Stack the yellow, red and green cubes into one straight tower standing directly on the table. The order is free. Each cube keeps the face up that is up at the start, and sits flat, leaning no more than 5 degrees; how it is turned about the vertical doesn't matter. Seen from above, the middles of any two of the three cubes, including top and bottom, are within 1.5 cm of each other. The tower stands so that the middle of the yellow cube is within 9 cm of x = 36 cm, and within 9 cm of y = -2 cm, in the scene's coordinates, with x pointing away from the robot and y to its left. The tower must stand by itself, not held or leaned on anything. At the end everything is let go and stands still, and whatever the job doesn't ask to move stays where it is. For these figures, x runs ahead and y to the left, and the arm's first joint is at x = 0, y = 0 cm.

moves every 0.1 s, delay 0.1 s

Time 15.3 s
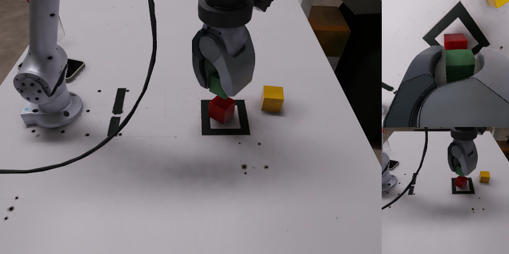C546 R518598374500600500576500435046

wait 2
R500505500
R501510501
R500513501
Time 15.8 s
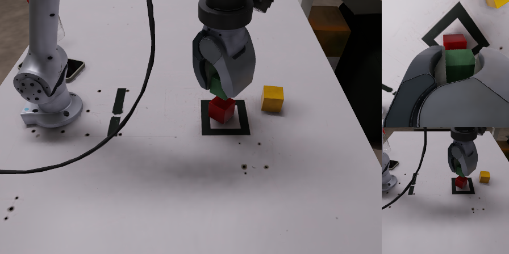C546 R518599374501600500576500435046

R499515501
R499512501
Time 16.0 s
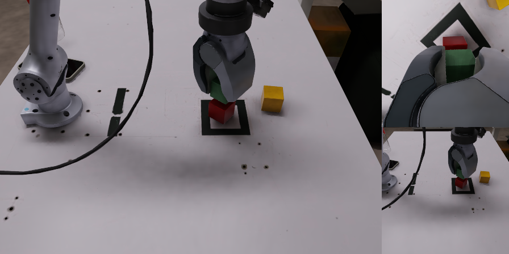C546 R518602374501600500576500435046

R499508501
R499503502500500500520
